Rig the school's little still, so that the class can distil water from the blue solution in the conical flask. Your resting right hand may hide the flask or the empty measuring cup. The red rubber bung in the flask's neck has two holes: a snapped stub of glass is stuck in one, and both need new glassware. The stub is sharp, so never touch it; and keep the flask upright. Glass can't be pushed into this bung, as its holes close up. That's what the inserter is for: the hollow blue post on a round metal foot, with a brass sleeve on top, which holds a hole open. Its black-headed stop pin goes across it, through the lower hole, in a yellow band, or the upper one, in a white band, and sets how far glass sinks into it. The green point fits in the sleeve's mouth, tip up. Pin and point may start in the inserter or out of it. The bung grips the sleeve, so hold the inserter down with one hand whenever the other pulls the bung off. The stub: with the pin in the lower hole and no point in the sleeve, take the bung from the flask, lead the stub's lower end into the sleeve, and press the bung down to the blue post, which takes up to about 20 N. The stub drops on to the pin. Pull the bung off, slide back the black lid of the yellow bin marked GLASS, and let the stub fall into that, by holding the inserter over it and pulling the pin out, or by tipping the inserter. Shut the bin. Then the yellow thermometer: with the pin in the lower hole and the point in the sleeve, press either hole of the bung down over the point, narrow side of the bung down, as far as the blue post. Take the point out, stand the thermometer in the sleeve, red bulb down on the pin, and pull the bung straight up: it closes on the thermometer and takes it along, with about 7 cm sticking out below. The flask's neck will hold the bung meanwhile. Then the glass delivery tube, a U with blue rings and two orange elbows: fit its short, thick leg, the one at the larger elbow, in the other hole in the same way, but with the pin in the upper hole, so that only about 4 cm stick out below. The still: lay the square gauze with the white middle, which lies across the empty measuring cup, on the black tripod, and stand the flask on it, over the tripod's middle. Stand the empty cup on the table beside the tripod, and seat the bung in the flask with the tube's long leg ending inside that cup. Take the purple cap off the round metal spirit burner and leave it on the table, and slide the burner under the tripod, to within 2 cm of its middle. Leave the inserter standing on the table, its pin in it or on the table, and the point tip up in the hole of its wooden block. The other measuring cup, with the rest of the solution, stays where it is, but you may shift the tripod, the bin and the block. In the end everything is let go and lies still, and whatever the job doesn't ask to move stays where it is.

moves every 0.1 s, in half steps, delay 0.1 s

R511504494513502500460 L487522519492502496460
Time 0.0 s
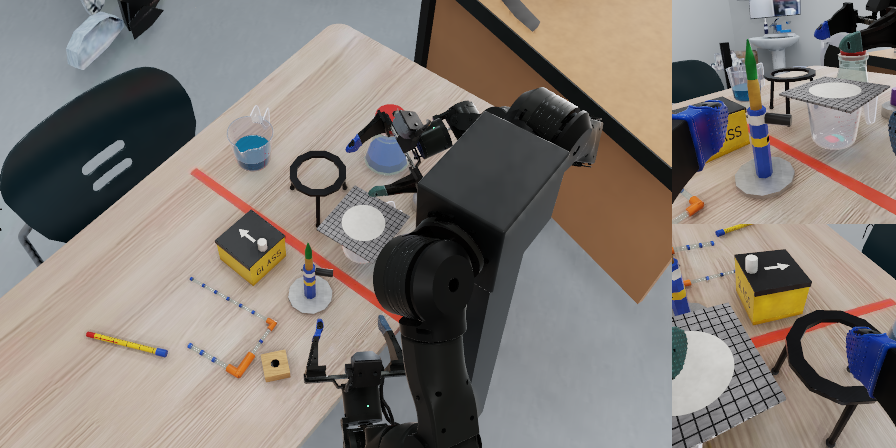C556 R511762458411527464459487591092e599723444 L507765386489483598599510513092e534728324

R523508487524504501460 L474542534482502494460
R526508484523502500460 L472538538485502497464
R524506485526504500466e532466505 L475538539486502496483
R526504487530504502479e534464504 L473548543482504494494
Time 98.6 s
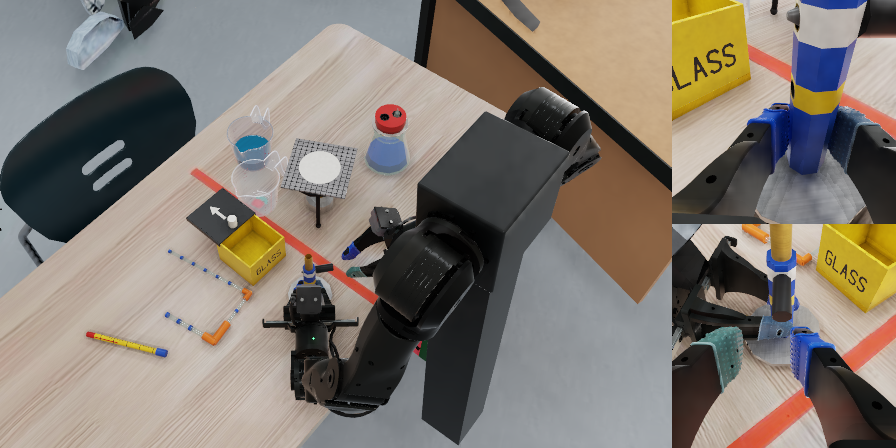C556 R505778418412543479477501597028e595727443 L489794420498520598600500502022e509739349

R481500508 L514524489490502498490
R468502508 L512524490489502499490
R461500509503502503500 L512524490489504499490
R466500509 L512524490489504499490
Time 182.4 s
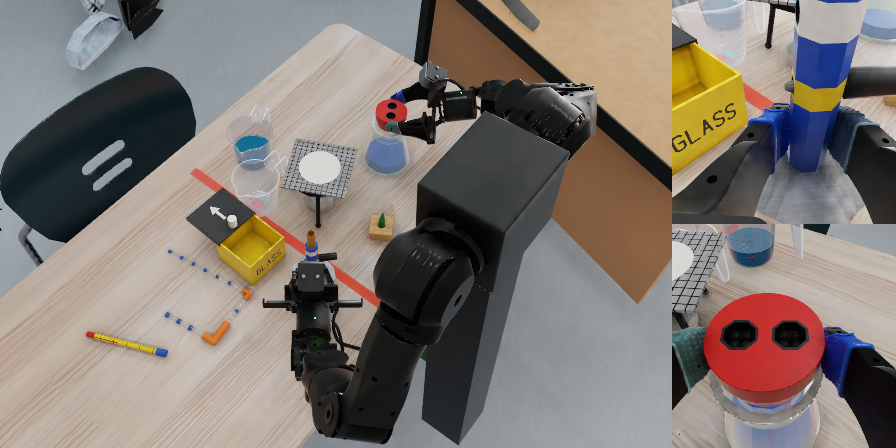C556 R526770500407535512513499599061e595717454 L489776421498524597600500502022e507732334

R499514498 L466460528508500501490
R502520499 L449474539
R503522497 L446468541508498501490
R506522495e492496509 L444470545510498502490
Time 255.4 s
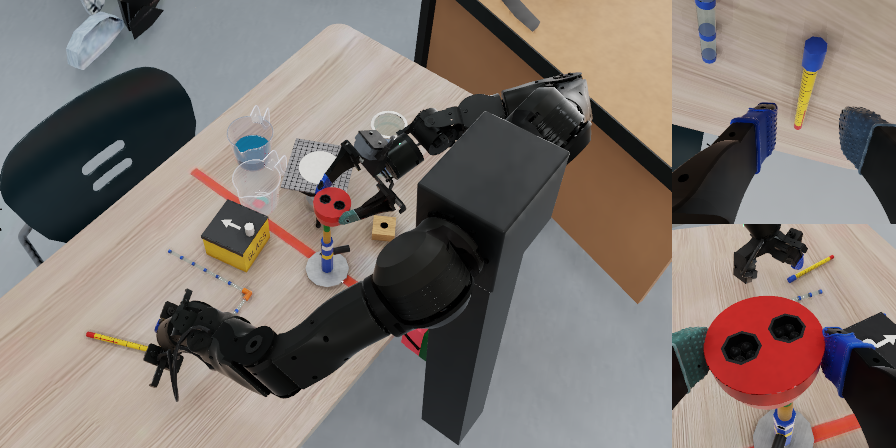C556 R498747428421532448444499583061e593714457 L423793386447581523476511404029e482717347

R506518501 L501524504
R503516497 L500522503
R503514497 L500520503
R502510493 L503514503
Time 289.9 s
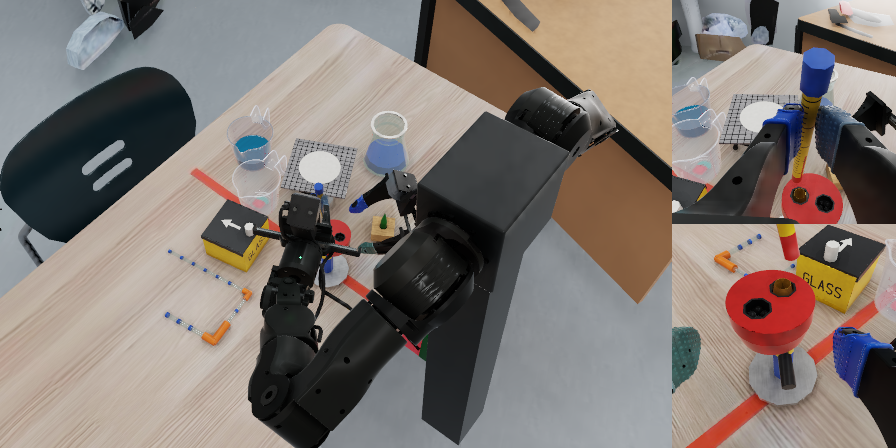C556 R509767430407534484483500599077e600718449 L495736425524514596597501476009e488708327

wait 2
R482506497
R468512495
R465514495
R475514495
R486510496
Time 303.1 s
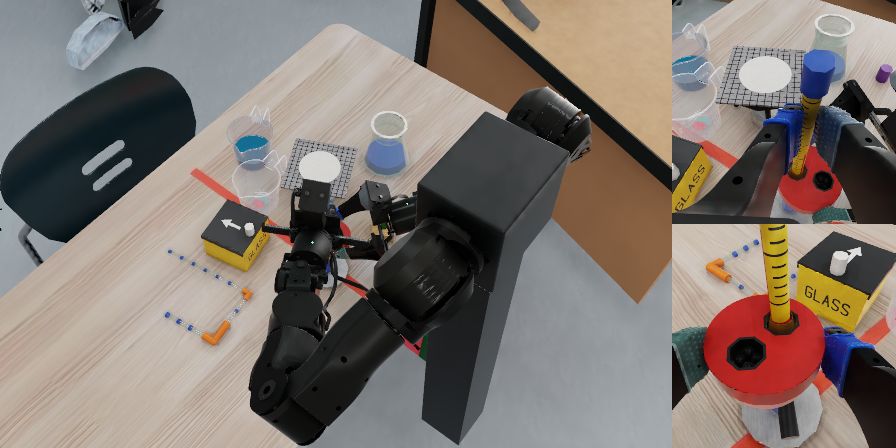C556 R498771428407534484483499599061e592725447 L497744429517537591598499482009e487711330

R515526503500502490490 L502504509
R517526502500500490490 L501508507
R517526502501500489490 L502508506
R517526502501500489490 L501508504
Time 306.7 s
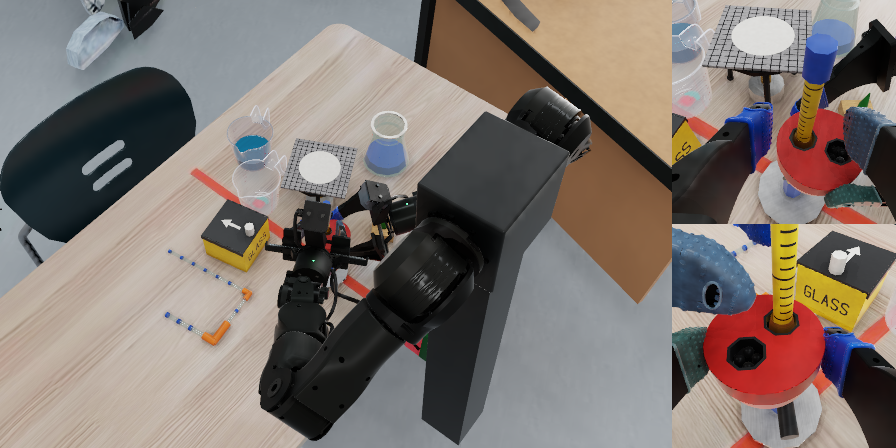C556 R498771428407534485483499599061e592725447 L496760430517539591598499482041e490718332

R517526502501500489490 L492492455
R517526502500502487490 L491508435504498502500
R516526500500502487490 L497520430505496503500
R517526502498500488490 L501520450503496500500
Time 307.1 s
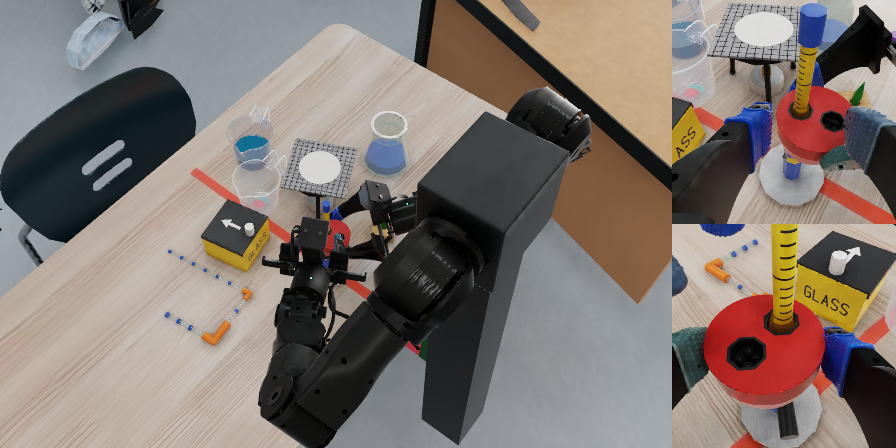C556 R498771428407534485484499599061e592725447 L496761420517534592598500482041e491714328

R517526502500500490490 L502532455502492499500
R517526502500500490490 L503538456510488500500
R517526502500500490490 L507538461504492499500
R517526502501500489490 L508548488506492498500
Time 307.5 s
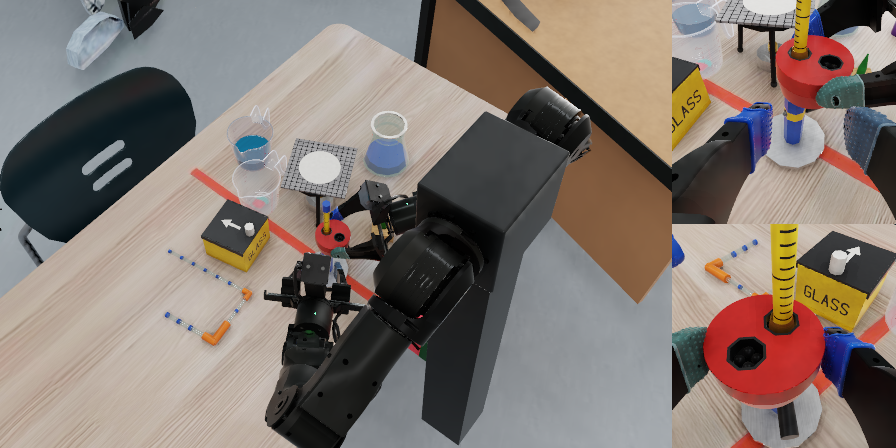C556 R498771428407534485483499599061e592725447 L496769410511534593599500488041e494715326

R517526502501500489490 L507554512513490500500
R517526502500500487490 L509540514509494498500
R517526502500502487490 L510536525509494498500e529550526
R517526502500502487490 L501540536513492500500e532558536
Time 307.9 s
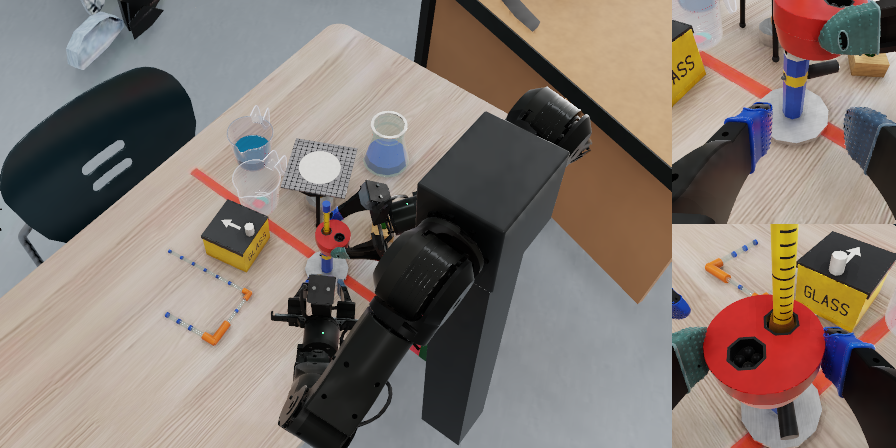C556 R498771428407534485483499599061e592725447 L497778411506530595600501493041e497723330

R517526502500500490490 L503544539510490497500
R517526502500500490490 L506520529509496498500
R517526502500500490490 L501512527510496500500
R517526502498500488490 L496514527508496501500
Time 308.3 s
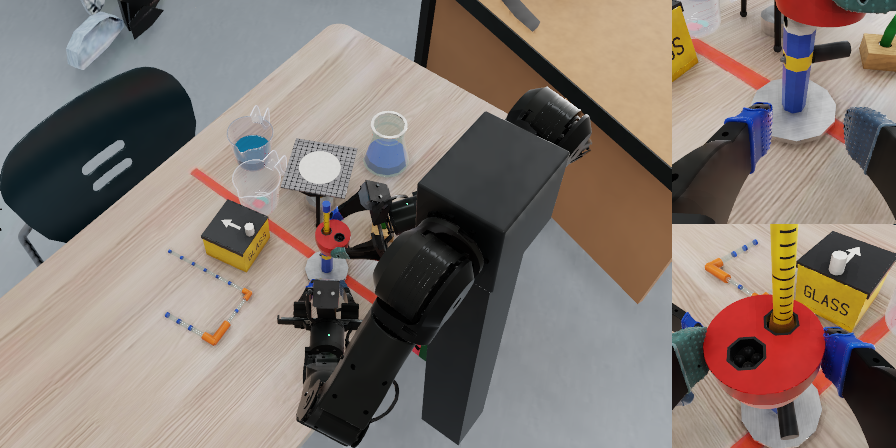C556 R498771428407534485483499599061e592725447 L497787415502527596600500498041e502730335

R517526502500502487490 L500516528507496499500
R517526502501502489490 L499508527508498501500
R517526502500500490490 L499504521508498501500
R516526500500500490490 L498502520507498499500
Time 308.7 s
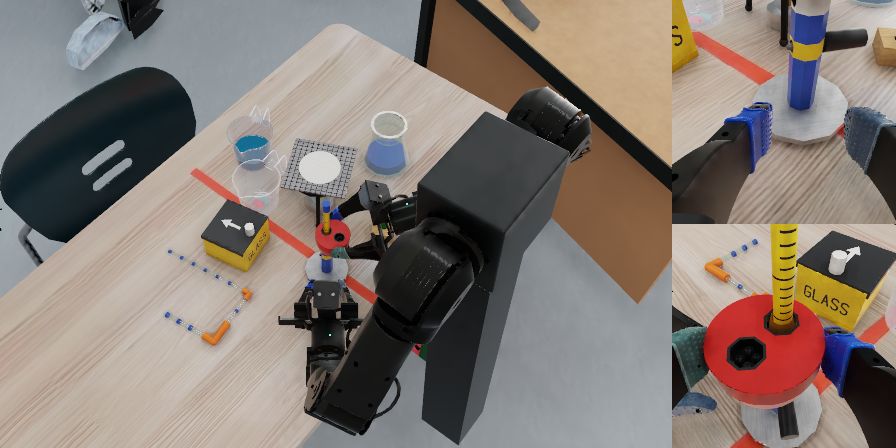C556 R498771428407534485483499599061e592725447 L497791418499525597600500501041e504734340

R517526502500500490490 L499502518507498499500
R517526502500502487490 L501502520508498501500
R517526502500502487490 L501502520506500501500
R516526500498500488490 L501498517
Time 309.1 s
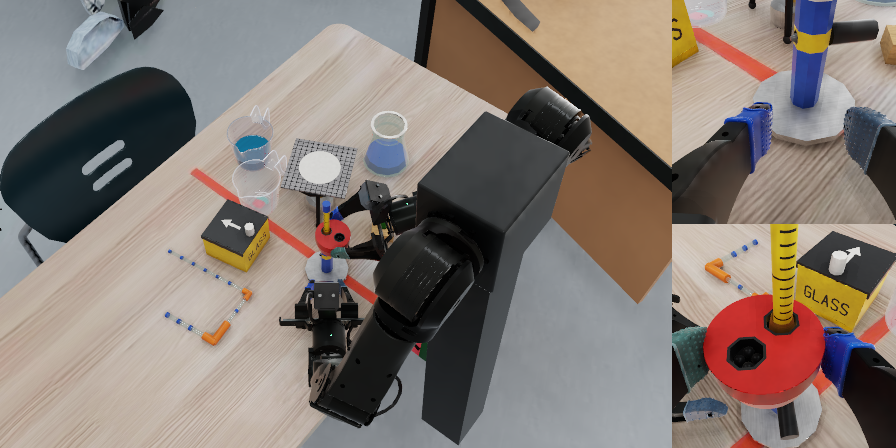C556 R498771428407534485483499599061e592725447 L497794420498524597600499502041e505736343

R517526502500500490490 L499492514506500501500
R517526502500500490490 L498490510506500501500
R517526502501500489490 L498490510506500501500
R517526502501500489490 L498488510506500501500
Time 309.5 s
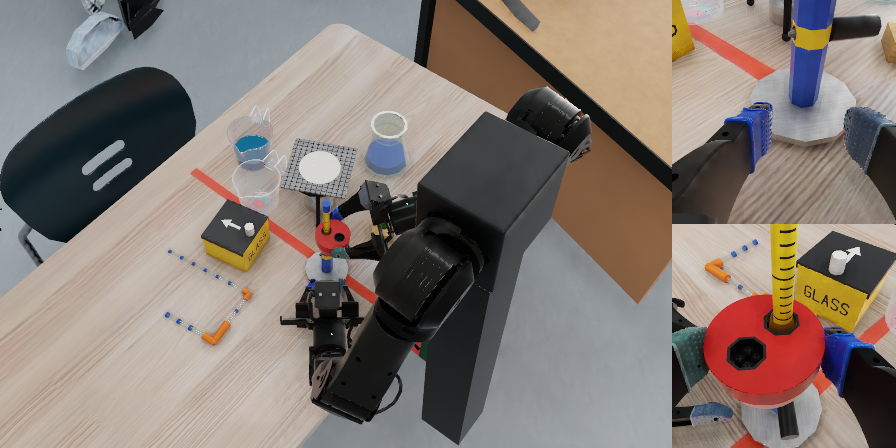C556 R498771428407534485483499599061e592725447 L497794420498524597600499502041e506737345

R517526502500500490490 L500488510506500501500
R517526502498502488490 L499488508506500501500
R517526502500502487490 L499488508
R517526502500500487490 L498488510
R517526502500500490490 L498488510
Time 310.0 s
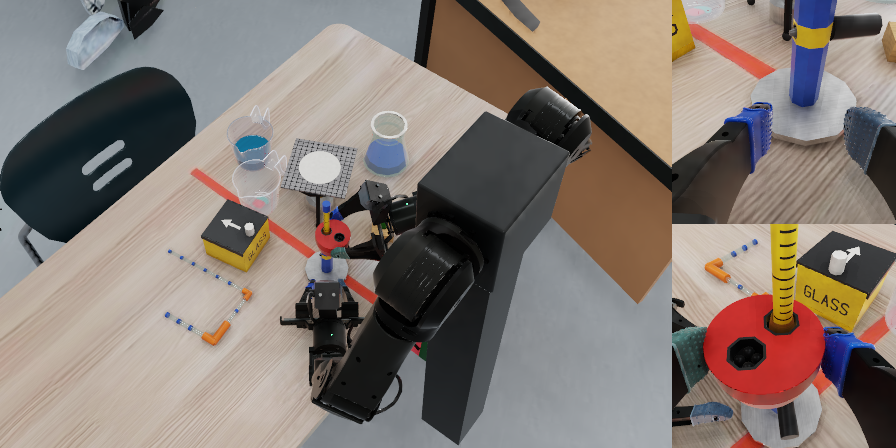C556 R498771428407534485483499599061e592725447 L497794420498524597600499502041e506737345

R517526502500500490490 L499488508
R517526502500500490490 L499488508
R517526502500502487490 L498488510
R517526502500502487490 L496490508
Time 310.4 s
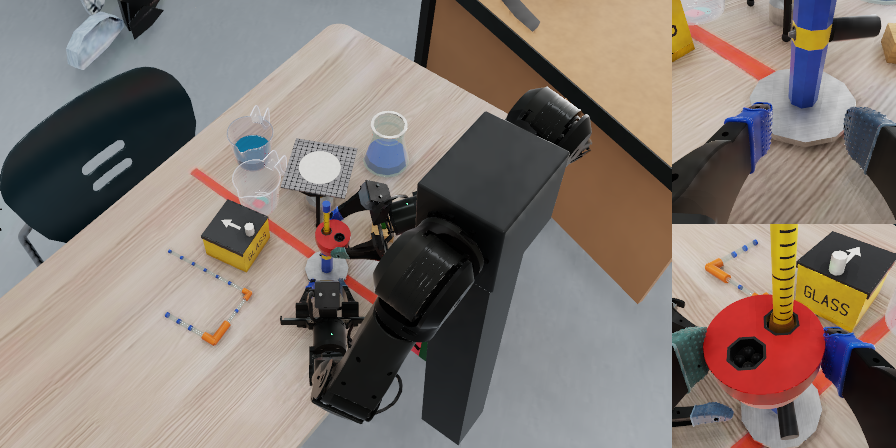C556 R498771428407534485483499599061e592725447 L497794420498524597600499502041e506737345

R516526500500500490490 L498490507
R517526502500500490490 L499488508
R517526502500500490490 L499488508
R517526502500500487490 L498490510
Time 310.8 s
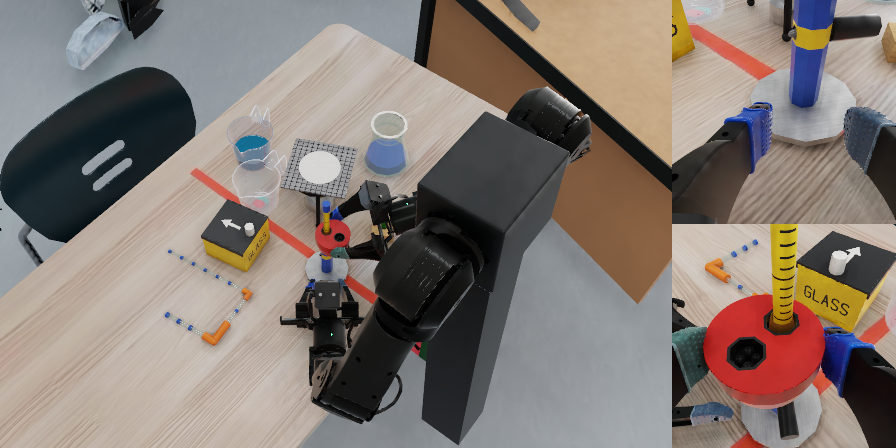C556 R498771428407534485483499599061e592725447 L497794420498524597600499502041e506737345

R516526500500502487490 L498490510
R517526502501502489490 L499488508
R517526502500500490490 L498488507
R516526500500500490490 L498490507
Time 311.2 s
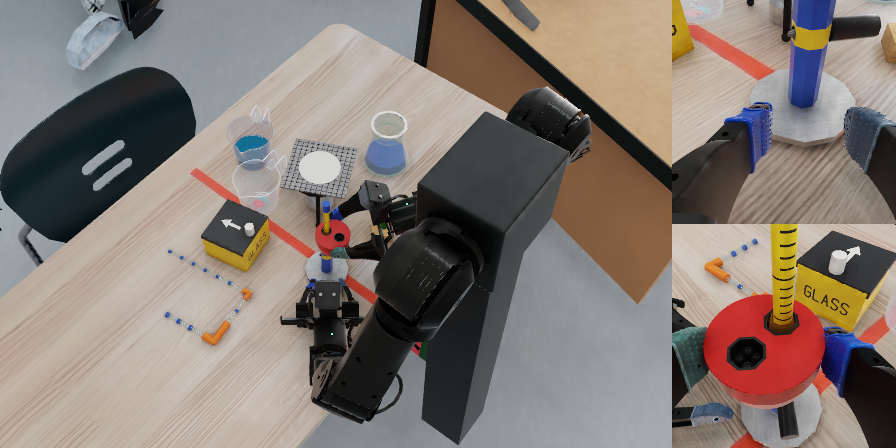C556 R498771428407534485483499599061e592725447 L497794421498524597600499502041e506737345

R517526502500500490490 L496490508
R517524502500500490490 L496488508
R517526502500502487490 L496488508
R516526500500502487490 L498490507
R517526502498500488490 L496488527507500502500
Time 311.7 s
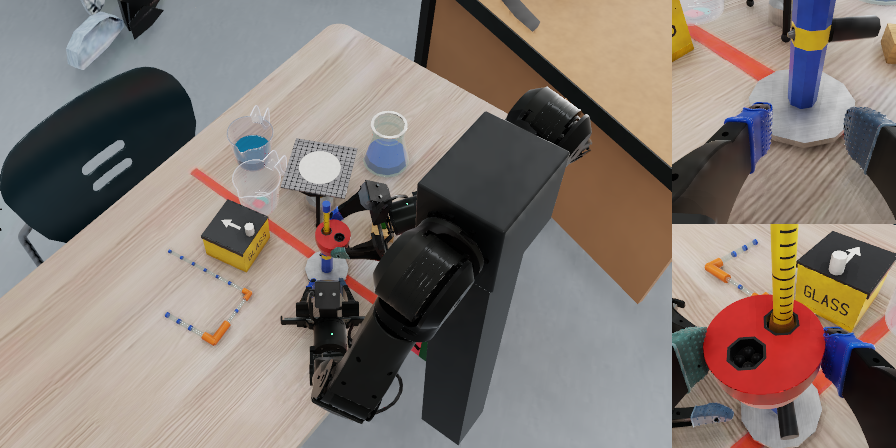C556 R498771428407534485483499599061e592725447 L497794421498524597600499502041e506737346

R517526502500500490490 L496484542510500502500
R517526502500500490490 L498480551510502502500
R516526500500500490490 L498482545510502502500
R517526502501500489490 L497486531507502502500
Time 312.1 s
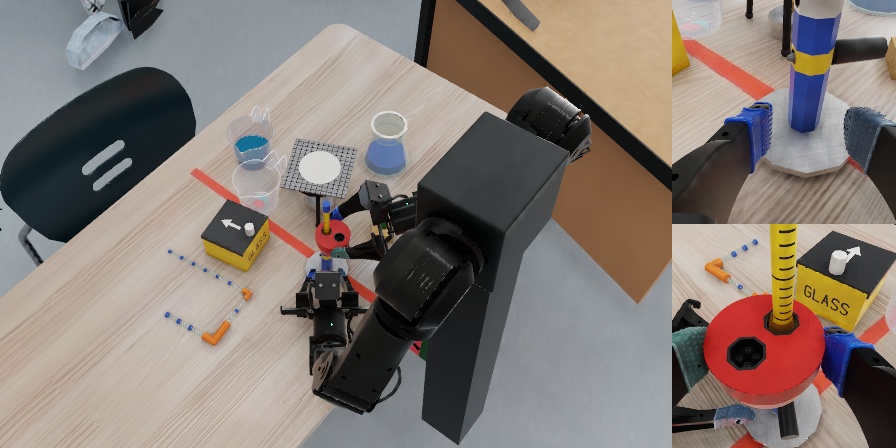C556 R498771428407534485483499599061e592725447 L497793427498521598600500502041e506738349

R517526502501500489490 L499490527
R517526502500502490490 L499490524
R517526502498502488490 L500492526
R516526500500500487490 L500492526
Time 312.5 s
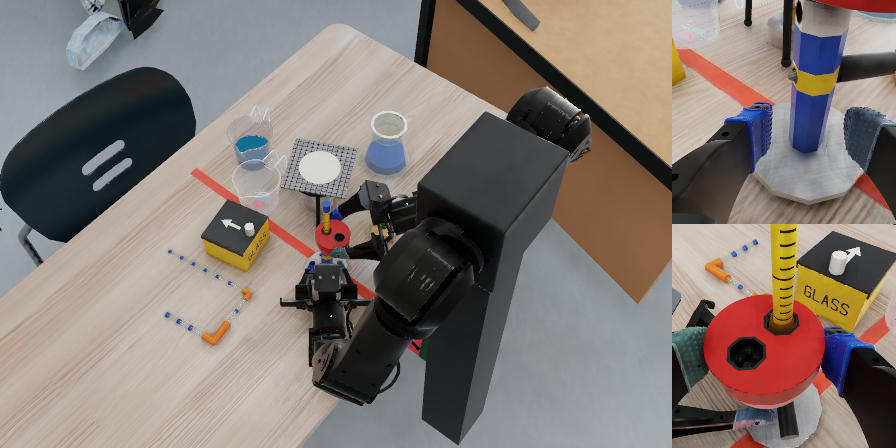C556 R498771428407534485483499599061e592725447 L497793430498521598600500502041e506739352

R517526502501500489490 L500490526
R517526502500502490490 L500490526506500501500
R517526502500502490490 L499492518
R517526502500500490490 L499490514
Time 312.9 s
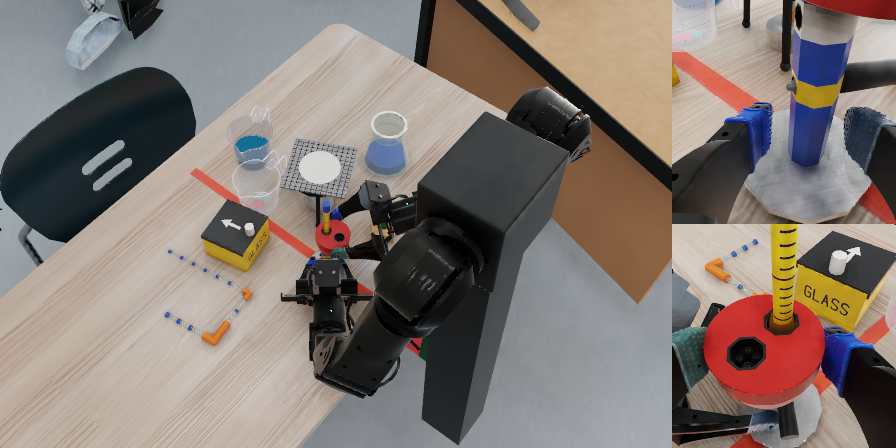C556 R498771428407534485483499599061e592725447 L497794433498521598600500502041e507739355

R516526500498500488490 L498488510
R516526500500502487490 L498488510
R517526502501502489490 L499488508
R517526502500500490490 L499488508
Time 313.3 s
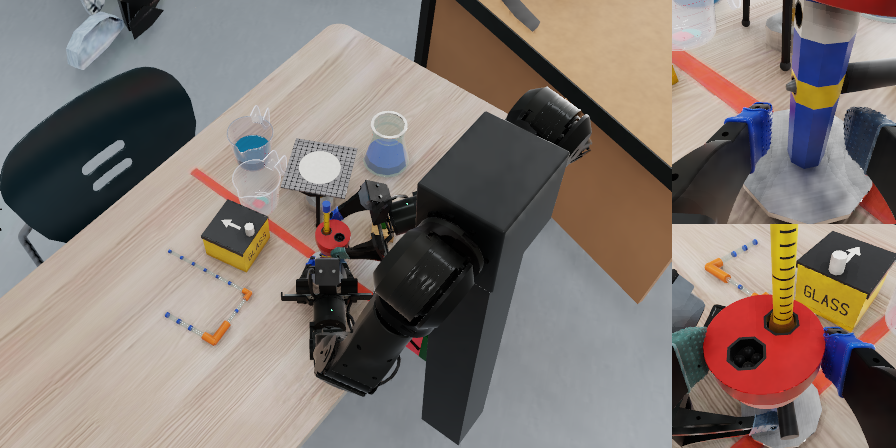C556 R498771428407534485483499599061e592725447 L497794433498521598600500502041e507739355

R516526500498500488490 L499488508
R517526502498500488490 L499488508
R517526502500502487490 L499488508
R517526502501500489490 L498488507
R517526502500500490490 L499488508
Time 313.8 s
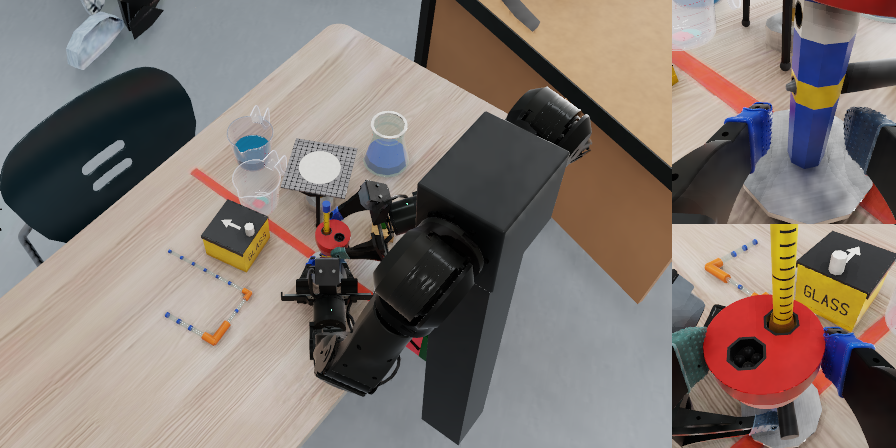C556 R498771428407534485483499599061e592725447 L497794433498521598600500502041e507739355

R517526502500500490490 L499488508
R517526502500500490490 L498488507
R517526502500502487490 L498488507
R517526502500502487490 L498488507
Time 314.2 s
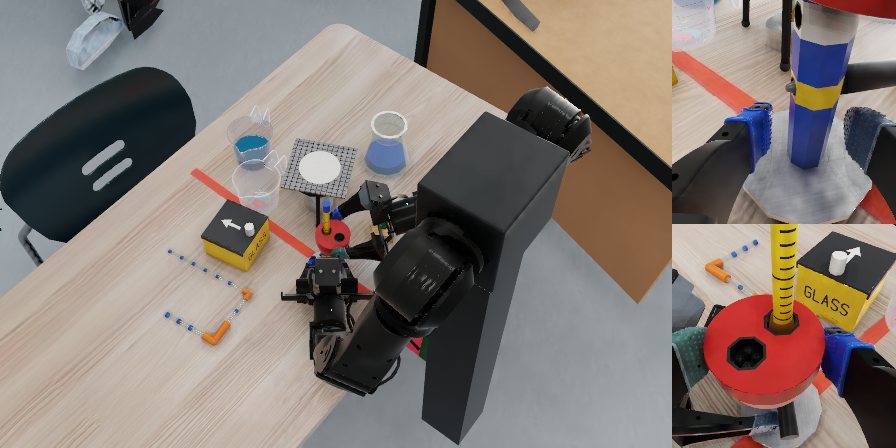C556 R498771428407534485483499599061e592725447 L497794433498521598600500502041e507739355

R516526500498500488490 L498488507
R517526502500500490490 L499488508
R517526502500500490490 L498488507
R517526502501500489490 L498490507
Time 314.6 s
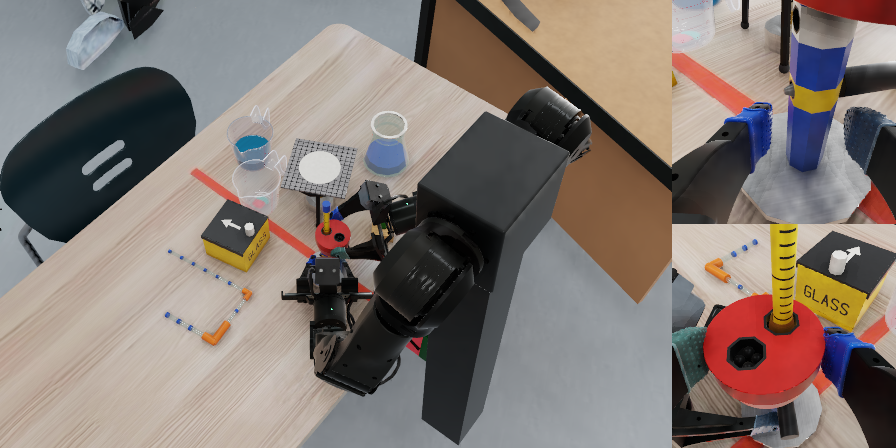C556 R498771428407534485483499599061e592725447 L497794433498521598600500502041e507739355

R517526502501500489490 L498490507
R517526502500500487490 L498490507
R517526502498502488490 L498490507
R517526502498502488490 L498488507
R517526502501500489490 L498490507
R517526502501500489490 L498492507
R517526502500500490490 L497492505
R517526502498502488490 L498492504
R516526500500502487490 L499492506503500500460
R516526500500502487490 L498494504503500500460
R516526500500500490490 L498492504503500500473
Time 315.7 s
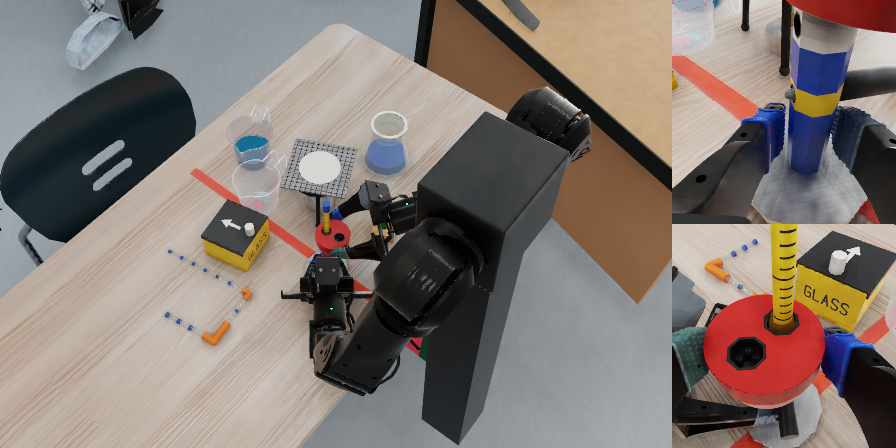C556 R498771428407534485484499599061e592725447 L497793433498520598600500502022e507739355

R516526500500500490490 L498494504503500500478
R517526502500500490490 L498494504503500500478
R517526502500500490490 L498494504503500500478
R517526502498500488490 L499506496497500500490
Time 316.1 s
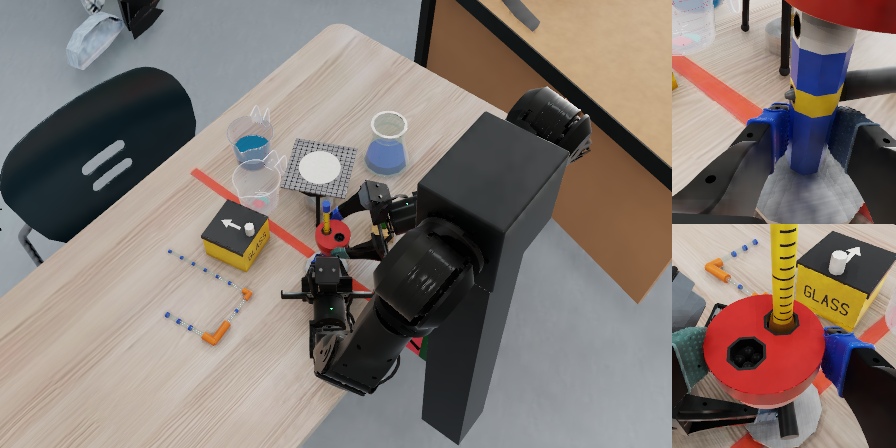C556 R498771428407534484483499599061e592725447 L497793433498520598600500502022e507739355

R517526502500502487490 L503522487490502500490
R517526502500502487490 L501518489493502501490
R517526502500500490490 L501514492493500501490
R504508502501500494490 L502514493493500501490
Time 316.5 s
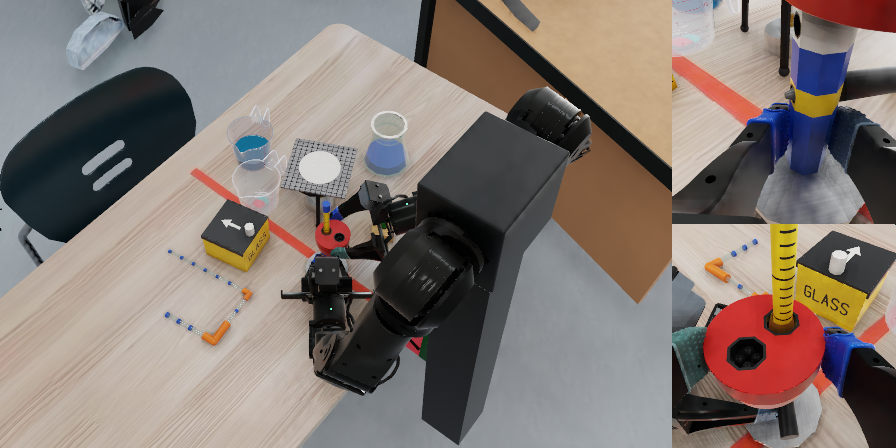C556 R498771428407534485483499599061e592725447 L497793433498520598600500502022e507739356

R493492501500500500490 L501514492493500501490
R494478502 L502514493493500501490
R497464503 L502514493493500501490
R497452503 L501514492494500499490
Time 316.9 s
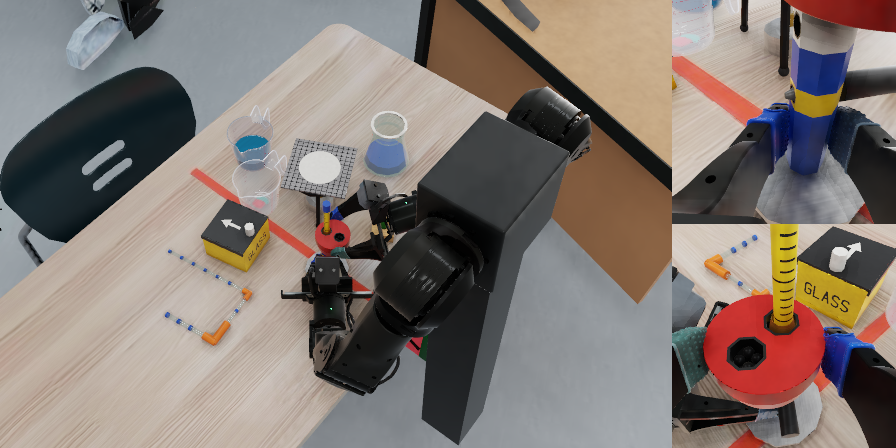C556 R499771428409539485484500599061e593724448 L498793433499520598600500501022e507739356

R492442499499500508490 L497514490494500499490
R487432500499500511490 L490516490493496501490
R488432502499498511490 L488516492493496501490
R487420500500498513490 L488514492493496501490
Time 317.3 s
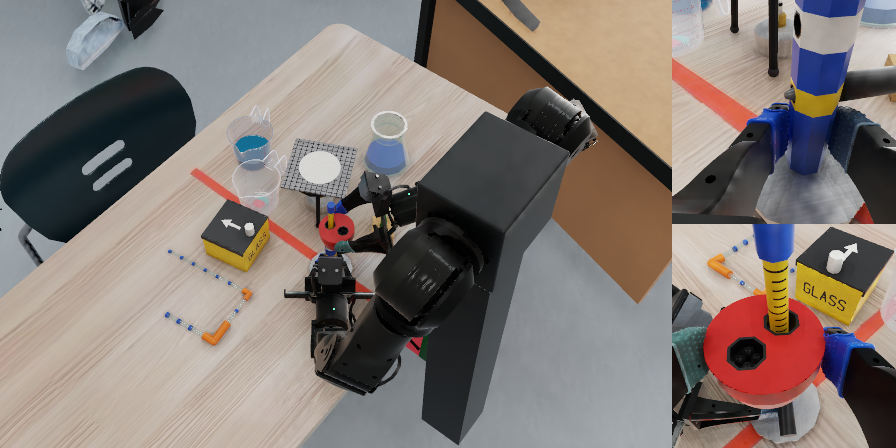C556 R499764428409540485484500599061e595721450 L499793433501519598600500499022e507739356

R489416499500500510490 L490514490491496502490
R490414500500500510490 L490514490491496502490
R490414500500500510490 L490514490493498501490
R490414500500500510490 L490514490493498501490
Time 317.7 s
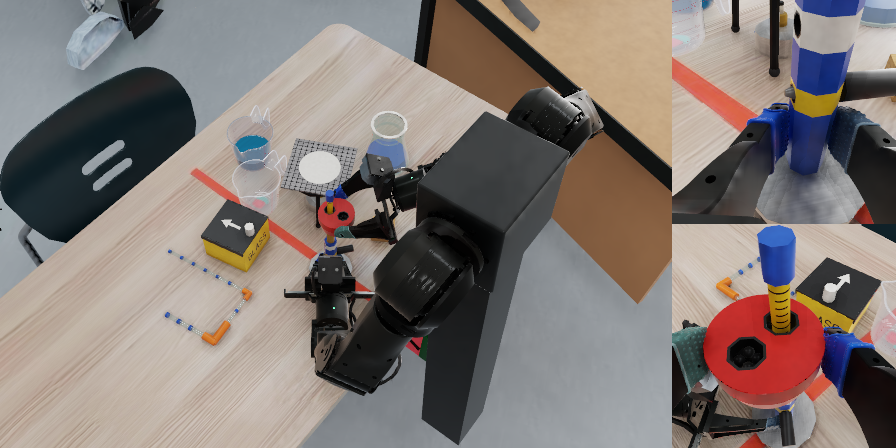C556 R499752428409539485483500599061e597717453 L499793434500520598600500500022e507739356

R490414500500500510490 L488514489493496501490
R496418508500500510490 L490514490493496501490
R502422512500502510490 L490514490493498501490
R513446538502508509490 L490516490493498501490
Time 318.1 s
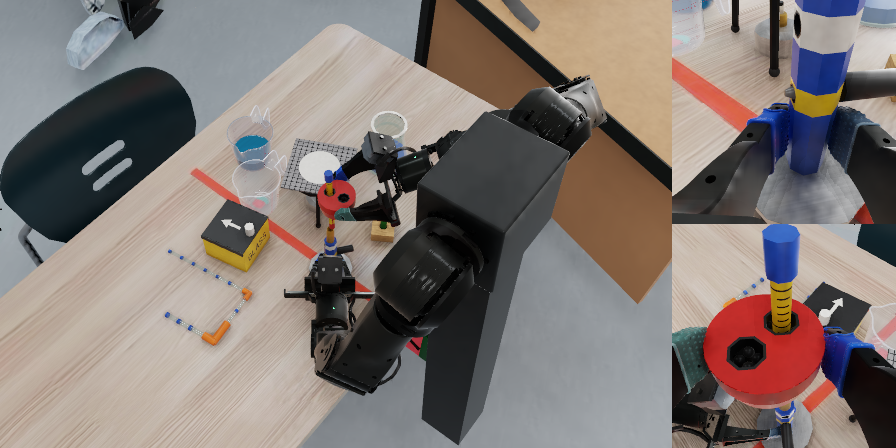C556 R500740429409539485484501599061e599711455 L499793434500520598600500500022e507739356

R519468559502512509490 L490514490494496502490
R523484569502514506490 L490514490493496503490
R523488566502512506490 L490516490491496502490
R524488571502512506490 L491514489493498501490
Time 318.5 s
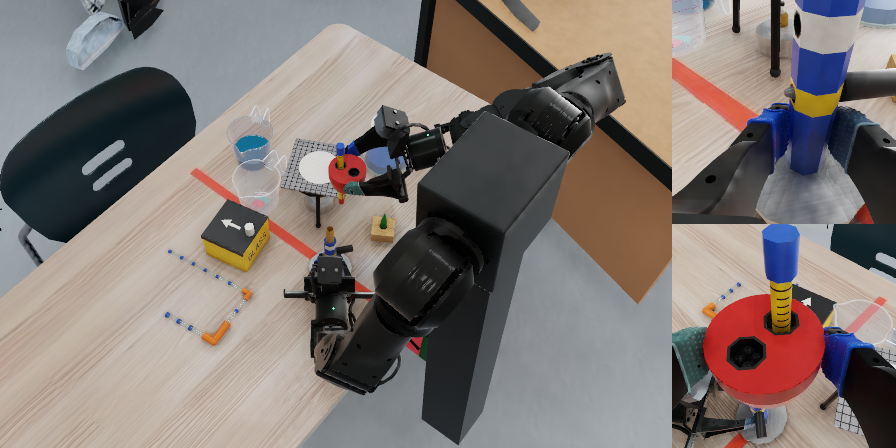C556 R505737441407537493492501600061e604701457 L498793434500520598600500500022e507739356

R524490568502514506490 L491514489493498501490
R523490569502514506490 L491514489493498501490
R524490568502512506490 L491514489493498501490
R524490571505512506490 L490514490493496501490
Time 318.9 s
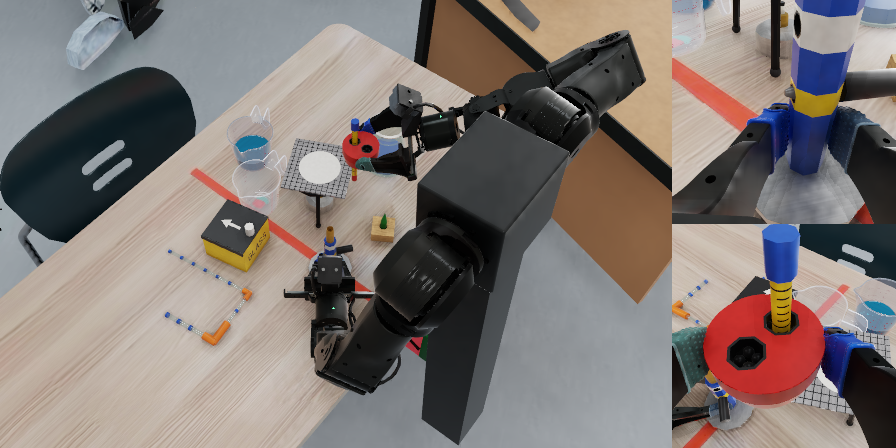C556 R511738454407536501502501600061e607692457 L498793434500520598600500500022e507739356

R523490569504514505490 L490514490493496501490
R524488571502514506490 L491514489493498501490
R523486569502512506490 L491516489493498501490
R523490569504512505490 L491514489493498501490
